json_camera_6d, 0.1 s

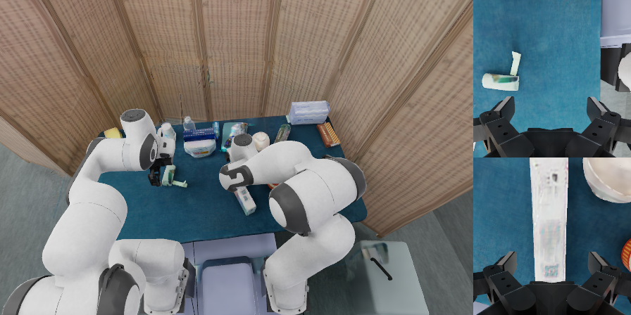R 20 114 1181, -1 55 84, 90 -36 24, 85. L -299 67 988, 0 58 81, 3 81 -58, 85. Camera 1172, 1 -54 -84
{"right": {"position": [0.020, 0.114, 1.181], "rotation": [-0.437, -0.756, 0.488, 0.899, -0.363, 0.244], "gripper": 0.085}, "left": {"position": [-0.299, 0.067, 0.988], "rotation": [1.000, -0.021, 0.021, 0.029, 0.814, -0.581], "gripper": 0.085}}

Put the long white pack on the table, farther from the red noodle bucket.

{"right": {"position": [0.016, 0.115, 1.188], "rotation": [-0.435, -0.758, 0.486, 0.900, -0.359, 0.245], "gripper": 0.085}, "left": {"position": [-0.299, 0.067, 0.988], "rotation": [1.000, -0.021, 0.021, 0.029, 0.814, -0.581], "gripper": 0.085}}
